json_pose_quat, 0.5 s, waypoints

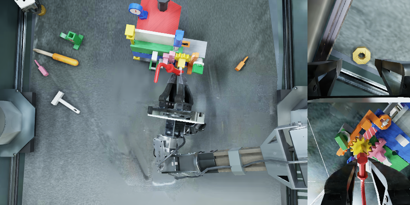R 108 -60 160, 99 -15 3, 14 75 -64, 17. L 375 380 43, -1 1 -100, -90 -44 0, 54. Camera 2 -2 719, 8 1 -100, -1 -100 -1
{"right": {"position": [0.108, -0.060, 0.160], "rotation": [0.653, -0.187, 0.671, -0.297], "gripper": 0.017}, "left": {"position": [0.375, 0.380, 0.043], "rotation": [0.002, -0.849, 0.528, 0.007], "gripper": 0.054}}

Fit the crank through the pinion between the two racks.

{"right": {"position": [0.117, -0.061, 0.160], "rotation": [0.653, -0.187, 0.670, -0.298], "gripper": 0.000}}
